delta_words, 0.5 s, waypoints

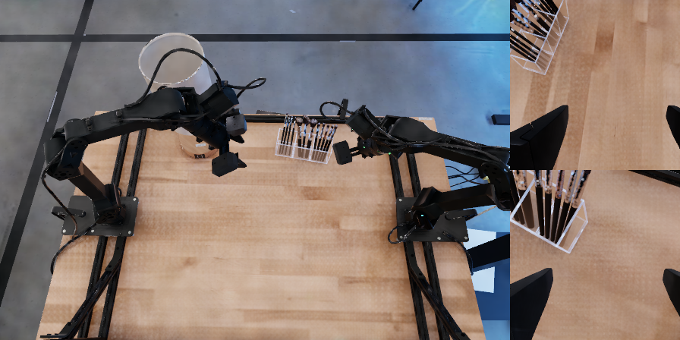R 298 892 492, -13 90 41, 95 -1 31, 79. L -37 761 407, 57 82 -4, 8 -11 -99, 71. Camera 1029, 0 90 43, 100 0 0

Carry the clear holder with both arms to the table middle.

R left 22 down 1 away 9 tipaway 11 ccw 36 tipleft 15 open 1 L right 72 down 60 away 72 tipnear 3 ccw 37 tipleft 6 close 10
